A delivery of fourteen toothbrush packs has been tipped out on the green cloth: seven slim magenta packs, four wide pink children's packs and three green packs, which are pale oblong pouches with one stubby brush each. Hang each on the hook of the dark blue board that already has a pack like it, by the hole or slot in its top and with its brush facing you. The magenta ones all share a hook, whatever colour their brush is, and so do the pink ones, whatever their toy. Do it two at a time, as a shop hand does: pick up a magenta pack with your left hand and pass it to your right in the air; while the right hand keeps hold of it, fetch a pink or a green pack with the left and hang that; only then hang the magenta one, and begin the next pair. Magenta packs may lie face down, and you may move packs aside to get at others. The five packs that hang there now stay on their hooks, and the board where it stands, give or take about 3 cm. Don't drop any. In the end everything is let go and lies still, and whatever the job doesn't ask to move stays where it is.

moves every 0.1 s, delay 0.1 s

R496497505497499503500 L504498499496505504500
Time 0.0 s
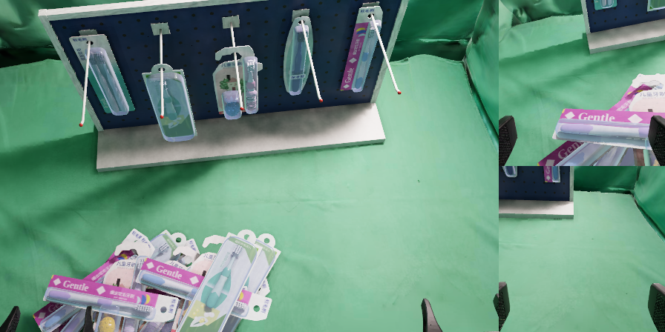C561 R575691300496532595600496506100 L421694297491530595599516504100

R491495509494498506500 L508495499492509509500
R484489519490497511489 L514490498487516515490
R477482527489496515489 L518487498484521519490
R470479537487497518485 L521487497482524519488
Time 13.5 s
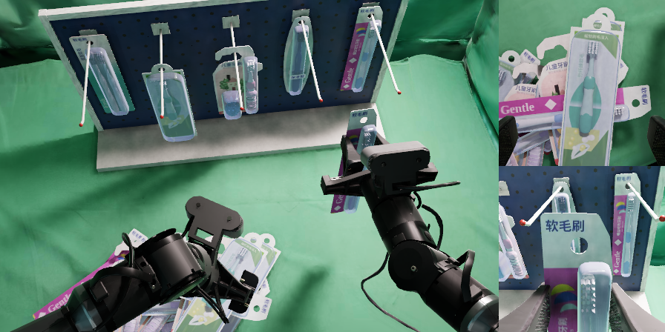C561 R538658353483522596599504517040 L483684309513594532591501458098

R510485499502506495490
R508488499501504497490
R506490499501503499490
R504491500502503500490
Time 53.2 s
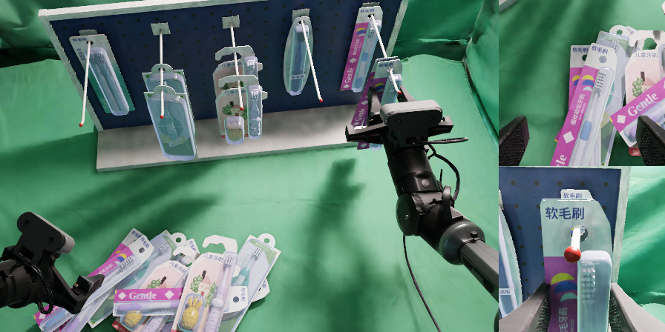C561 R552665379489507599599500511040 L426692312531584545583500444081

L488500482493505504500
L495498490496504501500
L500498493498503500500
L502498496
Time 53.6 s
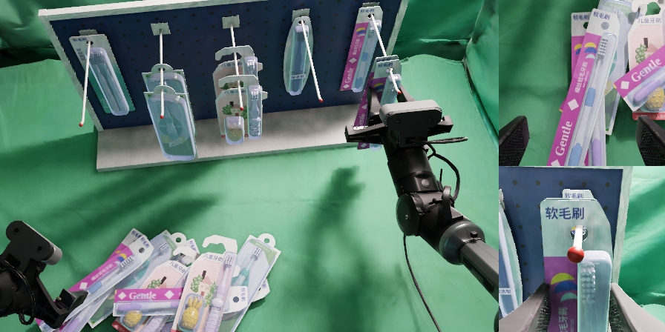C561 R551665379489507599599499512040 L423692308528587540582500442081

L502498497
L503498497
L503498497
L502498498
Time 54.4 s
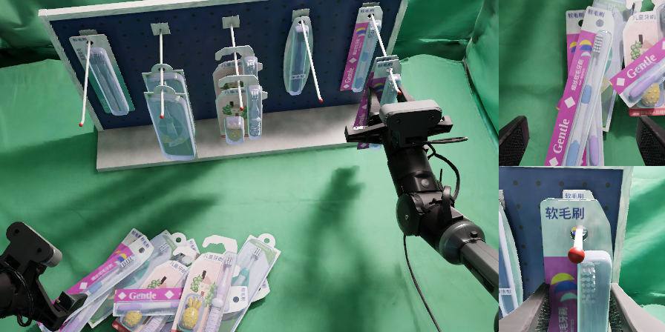C561 R551665379488507599599499512040 L423692307529587539580500440081

hold
R501500500500500500530 L489513497499508502483
R501500500500500500530 L476526494497516504483
R501500487500500500520 L475541492496520503492
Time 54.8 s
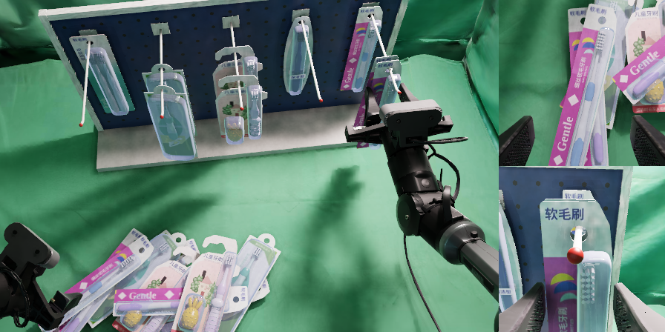C561 R552665379489507599599499512065 L419694307528588538576503436065

R501501474 L480551490494520501500
R500502467497499502500 L490551491495514500500
R499503466494498505500 L495544495498508500500
R491509470485494512500 L499534498499503500500
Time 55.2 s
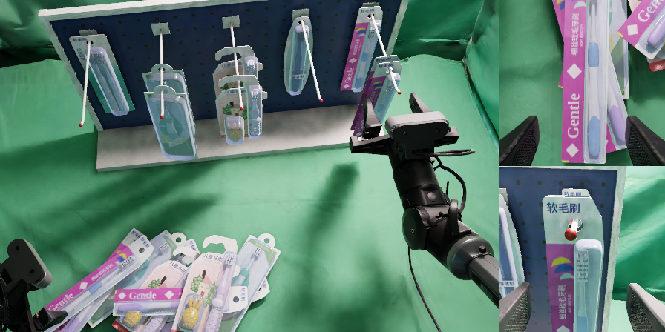C561 R553664372488507599599500512068 L414708304534590527563499422065

R485518472477492518500 L500528499
R477525473470492520500 L501518498
R472529472467493520500 L501512498
R469527472466497520500 L502508497
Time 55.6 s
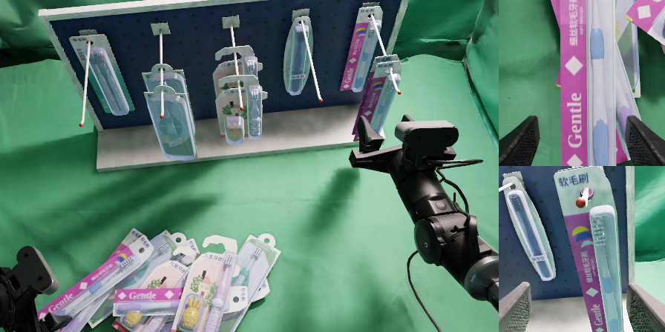C561 R548670364477531593596525515068 L414714304534590527562500421065

R467524471465500520500 L502507497
R467522470467502517500 L502507497
R469520470468504516500 L502507497
R474517473473505513500 L502505497
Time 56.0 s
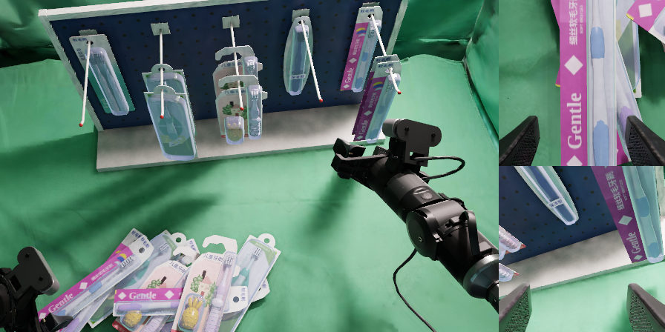C561 R537676356470556577588547500068 L414715304535590527562499422065

R478515476477504509500 L501503498
R483514481483503506500
R487513485486503504500
R492511490491502502500
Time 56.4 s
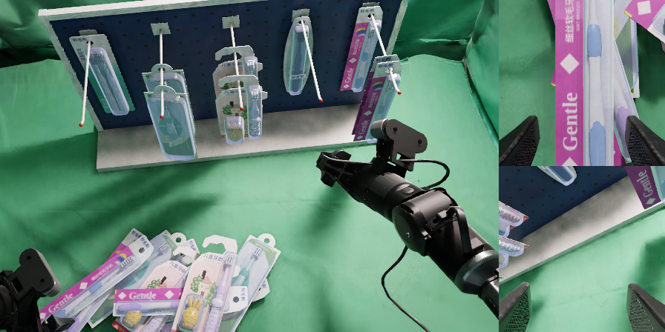C561 R532679350468567567583554486068 L414715304535590526562499422065

R495508493494501500500
R498507495496499499500
R498506495497499499500
R498506495497499498500
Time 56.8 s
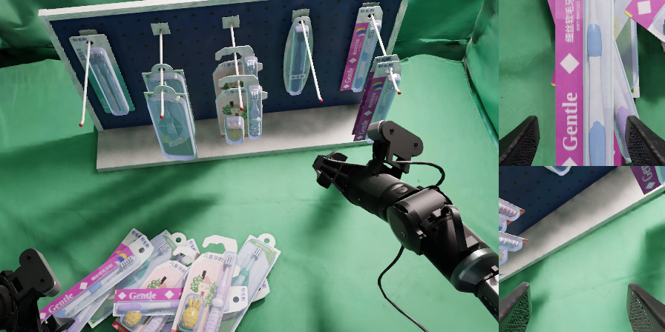C561 R531679349468568566582554484068 L414715304535590526562499422065

R498506495497499499500
R499505496
R499503498
R499502499
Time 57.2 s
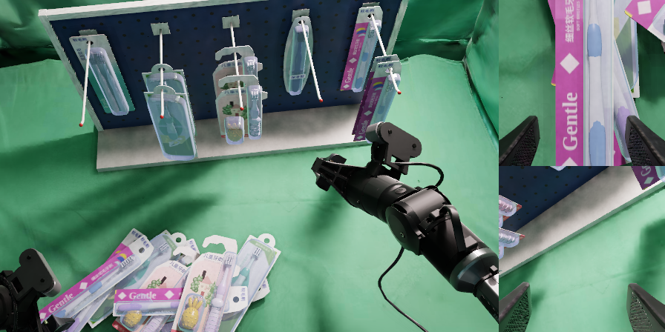C561 R531680349468570564583553483068 L414715304535590526562499422065

hold
hold
hold
hold
L500500500500500500464
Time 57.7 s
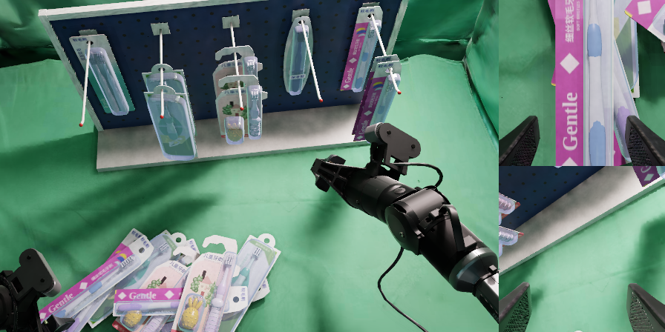C561 R531681348468570564583553483068 L414715304535590526562499422065

L500500500500500500464
L500500500500500500479
L500500500500500500490
L500500500500500500490
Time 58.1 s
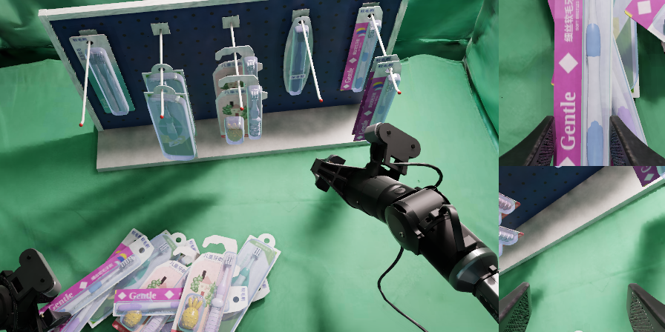C561 R530681348468570564583553483068 L414715304535590526562499422039

L500500500500500500490
R493498497498501501500 L501488500
R486496494496502502500 L501477500
R477495491493504504500 L509464506502500505490
R473494488491505504500 L517456512504500510490
R467493485489507504500 L530459515506500512490
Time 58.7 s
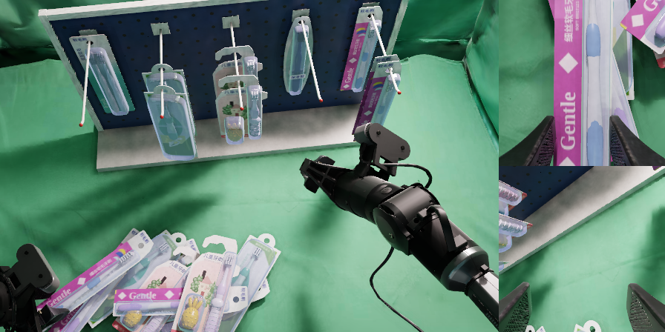C561 R523679346467573559580555477068 L417707305531591528562503422039

R464493483488508504500 L538465516506498512490
R462493482488509504500 L542473516508497511490
R463494482489510503500 L542477519511495510490
R464495482489511503500 L544478520513495508490
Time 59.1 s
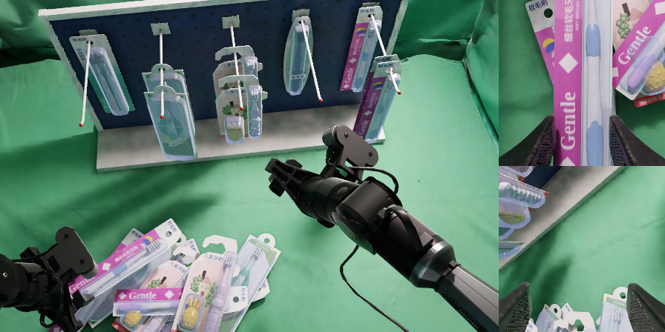C561 R509676339468579552576554464068 L431700309520593530560513421039

R466495483490512503500 L546478521515495507490
R469497485491512502500 L550479521518495505490
R472498487492512502500 L554480521519495504490
R477501490493511501500 L555482520520496503490
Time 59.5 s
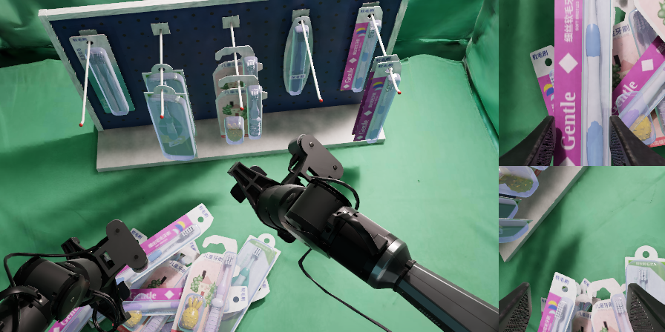C561 R497675333471584546569552450068 L447697313509590543560529426039

R481503494493511501500 L555482519521496502490
R488507499495509500500 L549483516520496500490
R494509503497506500500 L542485513518496500490
R499509505499504499500 L530487510514497500490
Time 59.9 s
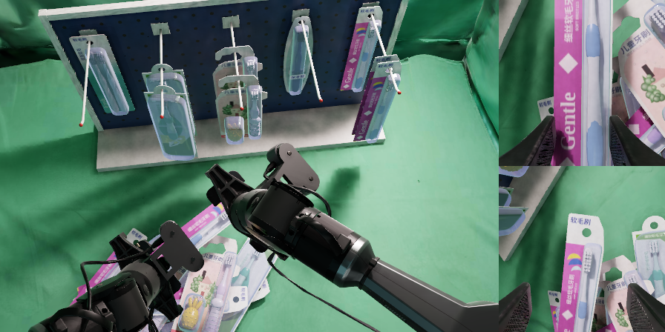C561 R491677331474586543564549440068 L464694318505580559560545434039

R500506505 L522488508511497499490
R501502505 L513489506508498499490
R501500504 L507489505506499499490
R502498503 L504490504504500499490
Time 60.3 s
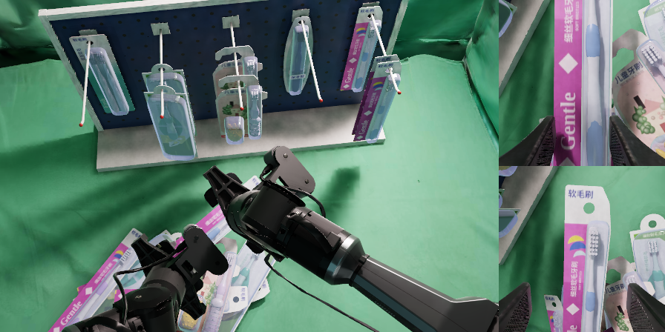C561 R491679332475587542563548439068 L468694319503576565561550439039

R502498503 L503490504503500499490
R502498503 L503491504503500499490
R502498503 L503491504503500499490
R501498503 L503492503
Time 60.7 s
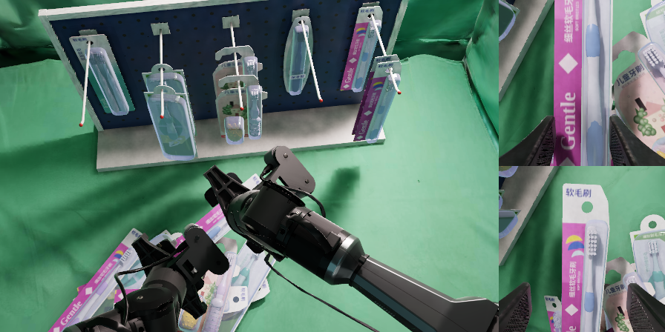C561 R491679332476587543563548439068 L469693319503575566561551439039

R500499502 L502494502
L501497501
hold
hold
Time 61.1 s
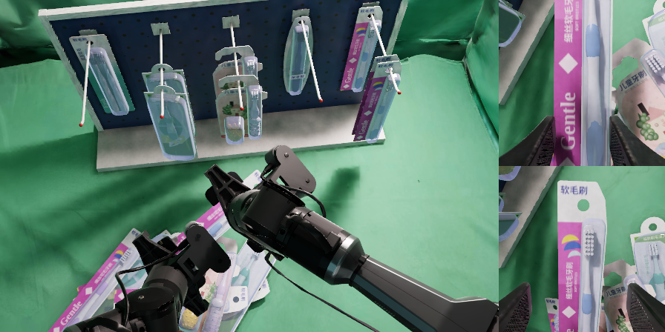C561 R491679332476587544563548439068 L469692320503574567561551440039

hold
R496511505499500501500
R493523510498501502500
R491528511498501502500
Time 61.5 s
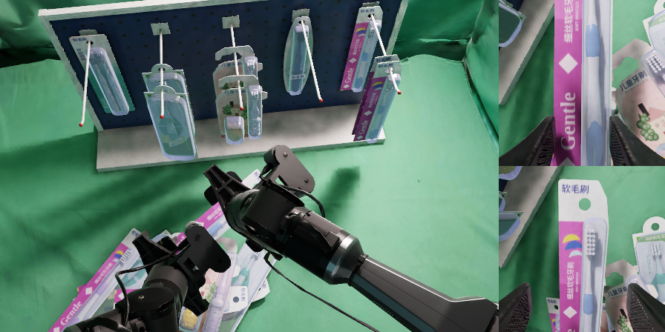C561 R489681334475586544563549440068 L469692320503574567561551440039

R494529511497501501500
R496526509497501500500
R498522507
R500515504498501500461
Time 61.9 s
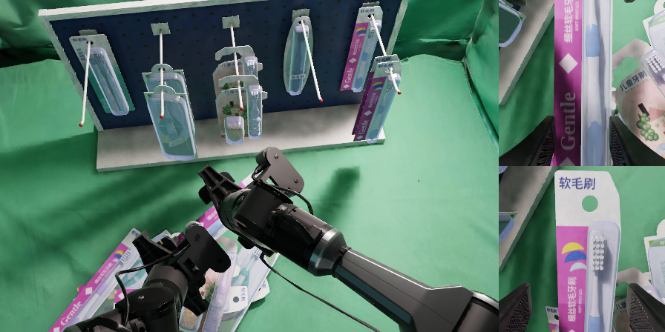C561 R487688337474587543562549439068 L469692320503574567561551440039

R501510501498501500461
R502507500498501500475
R502505500499501500490
R502505500499501500490
